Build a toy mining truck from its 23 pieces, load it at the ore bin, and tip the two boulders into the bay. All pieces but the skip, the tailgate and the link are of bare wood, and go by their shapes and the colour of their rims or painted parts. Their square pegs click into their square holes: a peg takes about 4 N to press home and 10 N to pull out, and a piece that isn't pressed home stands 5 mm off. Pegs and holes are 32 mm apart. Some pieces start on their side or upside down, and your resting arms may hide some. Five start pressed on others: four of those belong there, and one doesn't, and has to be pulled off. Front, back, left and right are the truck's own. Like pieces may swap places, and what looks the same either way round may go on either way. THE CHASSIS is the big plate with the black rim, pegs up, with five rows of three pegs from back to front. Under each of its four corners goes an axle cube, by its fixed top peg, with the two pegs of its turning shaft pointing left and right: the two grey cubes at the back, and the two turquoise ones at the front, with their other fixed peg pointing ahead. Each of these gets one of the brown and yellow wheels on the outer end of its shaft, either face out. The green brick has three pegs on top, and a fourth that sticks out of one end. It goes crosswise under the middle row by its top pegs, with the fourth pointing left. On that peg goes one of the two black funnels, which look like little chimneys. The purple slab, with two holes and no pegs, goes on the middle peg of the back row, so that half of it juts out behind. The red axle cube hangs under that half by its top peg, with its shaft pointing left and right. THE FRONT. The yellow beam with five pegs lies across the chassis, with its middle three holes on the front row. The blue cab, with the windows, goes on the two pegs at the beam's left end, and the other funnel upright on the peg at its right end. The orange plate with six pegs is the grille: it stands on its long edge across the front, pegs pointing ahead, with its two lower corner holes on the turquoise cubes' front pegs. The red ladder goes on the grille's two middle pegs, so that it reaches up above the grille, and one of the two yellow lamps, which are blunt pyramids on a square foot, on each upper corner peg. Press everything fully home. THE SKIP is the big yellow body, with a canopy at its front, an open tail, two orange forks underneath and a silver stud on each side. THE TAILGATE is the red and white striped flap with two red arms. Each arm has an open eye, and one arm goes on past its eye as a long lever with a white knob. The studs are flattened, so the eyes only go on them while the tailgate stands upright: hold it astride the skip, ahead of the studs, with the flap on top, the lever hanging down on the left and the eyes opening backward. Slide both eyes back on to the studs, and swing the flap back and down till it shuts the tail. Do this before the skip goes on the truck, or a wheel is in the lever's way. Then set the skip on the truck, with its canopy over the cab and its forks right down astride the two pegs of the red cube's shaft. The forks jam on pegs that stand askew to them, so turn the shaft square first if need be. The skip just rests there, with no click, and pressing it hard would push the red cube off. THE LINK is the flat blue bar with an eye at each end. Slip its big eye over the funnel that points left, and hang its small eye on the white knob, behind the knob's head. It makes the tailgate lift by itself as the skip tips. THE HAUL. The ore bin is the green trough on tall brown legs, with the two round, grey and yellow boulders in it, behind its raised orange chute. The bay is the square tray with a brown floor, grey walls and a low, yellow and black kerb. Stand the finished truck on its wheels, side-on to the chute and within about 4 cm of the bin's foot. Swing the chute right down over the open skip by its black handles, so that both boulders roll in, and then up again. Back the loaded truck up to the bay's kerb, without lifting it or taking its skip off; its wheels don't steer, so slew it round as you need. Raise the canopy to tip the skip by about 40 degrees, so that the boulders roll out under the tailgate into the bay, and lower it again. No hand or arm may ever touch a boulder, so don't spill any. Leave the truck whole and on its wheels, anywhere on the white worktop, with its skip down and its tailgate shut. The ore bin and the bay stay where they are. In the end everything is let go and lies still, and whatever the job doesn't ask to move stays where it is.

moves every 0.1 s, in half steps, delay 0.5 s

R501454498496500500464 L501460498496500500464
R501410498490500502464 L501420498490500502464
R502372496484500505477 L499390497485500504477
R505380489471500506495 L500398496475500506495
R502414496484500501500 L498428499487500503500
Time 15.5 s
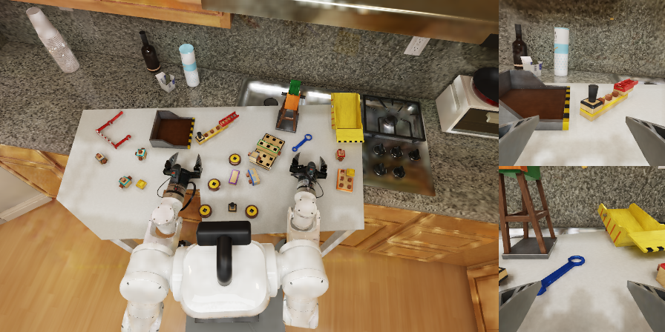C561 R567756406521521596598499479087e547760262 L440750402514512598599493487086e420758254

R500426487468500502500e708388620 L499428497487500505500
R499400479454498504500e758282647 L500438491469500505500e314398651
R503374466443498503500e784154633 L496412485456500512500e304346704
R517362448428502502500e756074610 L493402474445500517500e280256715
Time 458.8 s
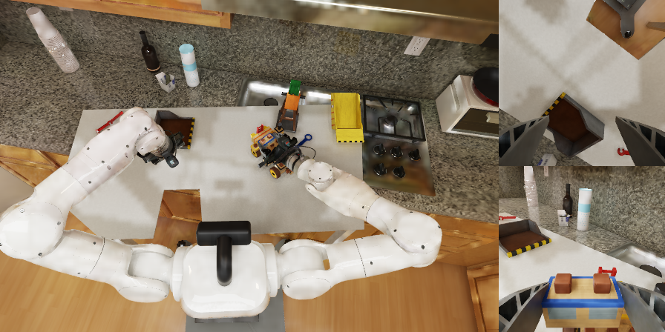C561 R518730408442532575577492563064e603671296 L432717383498594534421520442066e391642290

hold
R502496505
R501496503
hold
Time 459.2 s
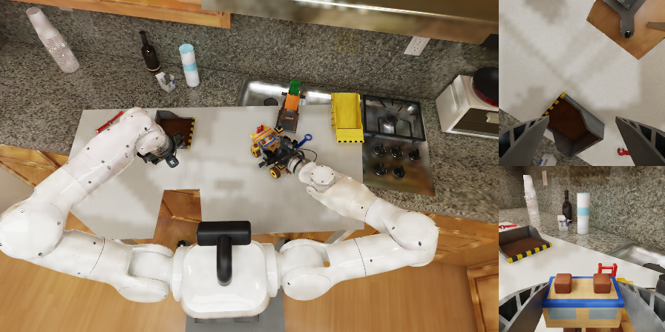C561 R518733409440527576578499562064e604674297 L432717383498594534421520442066e391642290

hold
hold
hold
R489508513
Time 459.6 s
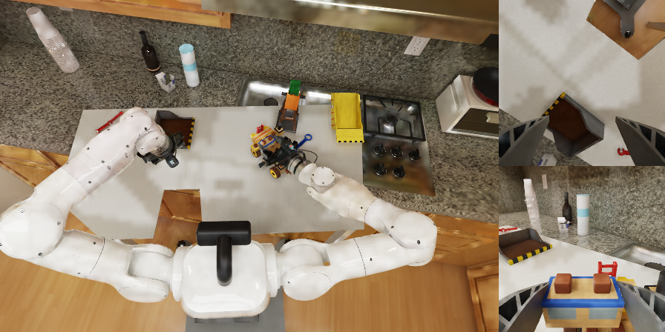C561 R518733409439525575578500563064e604675298 L432717383498594534421520442066e391642290

R480514522
R479518521
R489510513
R491508509
R490508511
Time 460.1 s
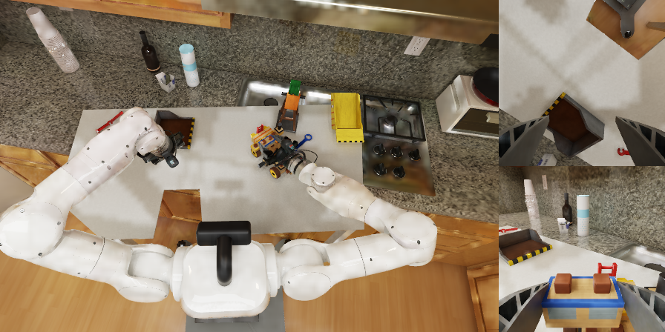C561 R518733409439525575578500563064e604675299 L432717383498594534421520442066e391642290

R488510510
R492508512
R492506512
R492506512
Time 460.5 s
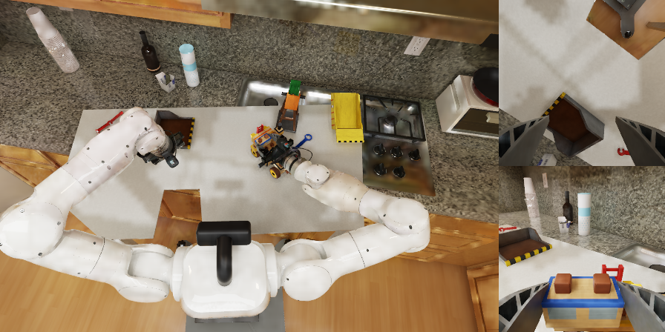C561 R515735413439525575578500563064e601672306 L432717383498594534421520442066e391642290

R492506507
R496504504
hold
hold
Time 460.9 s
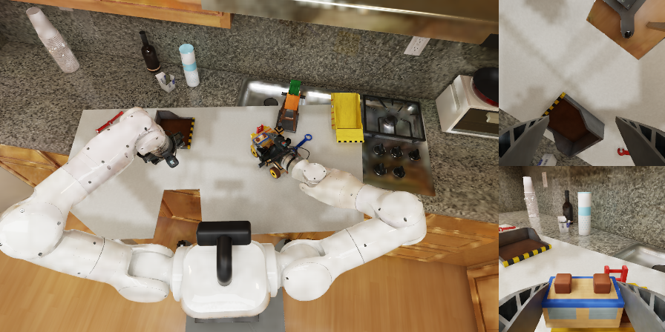C561 R513737415439525575578500563064e599671310 L432717383498594534421520442066e391642290

hold
hold
R500502500
R499504502498500499490
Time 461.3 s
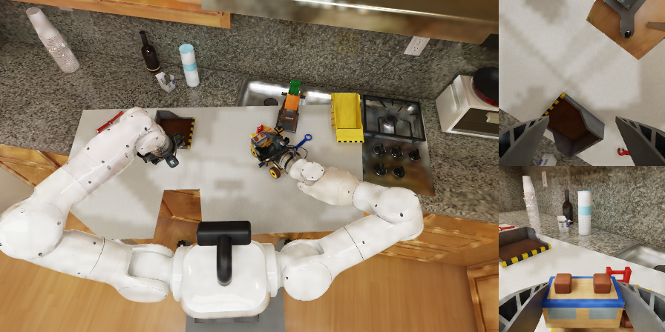C561 R511738416439525575578500563064e598670312 L432717383498594534421520442066e391642290

R499506502
R500504500
R501506498
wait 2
R499502497
R501504498
